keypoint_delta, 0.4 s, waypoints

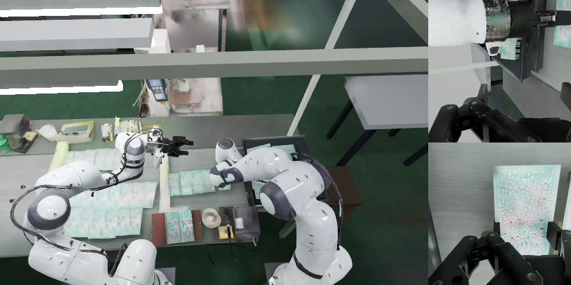R 55 1216 596, 0 100 0, -99 0 -12, 57. L -112 1010 658, 93 34 9, -34 94 -3, 88. Camera 1250, 0 82 57, 100 0 0

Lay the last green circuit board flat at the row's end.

R500502502461500496542500506 L500500500501496500498504500
